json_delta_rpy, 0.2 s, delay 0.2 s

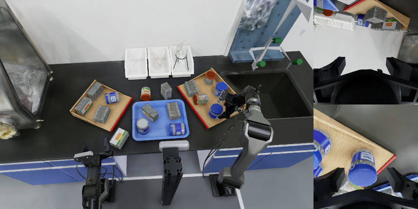R 374 -363 112, 19 28 -94, -83 56 0, 83. L 183 310 186, 99 7 -10, -9 98 -18, 85. Camera -174 33 1032, 55 -2 -83, -5 -100 -1

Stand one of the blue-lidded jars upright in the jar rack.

{"right": {"position": {"x": -0.5, "y": 0.1, "z": -0.3}, "rotation": {"roll": 0.2, "pitch": 0.3, "yaw": 0.1}, "grip": 1.00}}
